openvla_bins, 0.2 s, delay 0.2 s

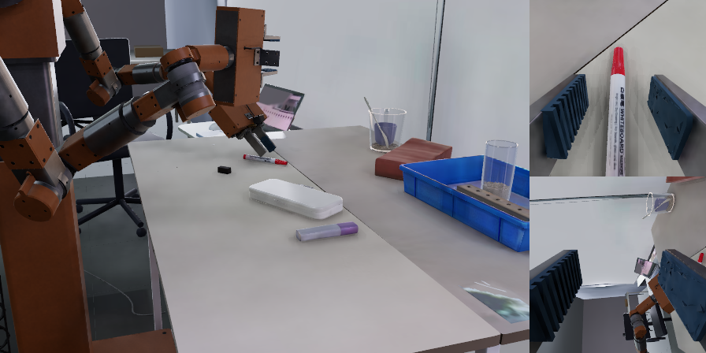R 11 -229 1009, 47 -22 85, -7 96 28, 52. L 3 -75 1423, 62 78 -11, -48 27 -84, 42. Camera 401, 0 -95 -30

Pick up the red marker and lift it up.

128 128 128 128 128 128 147 129 130 128 128 130 128 93
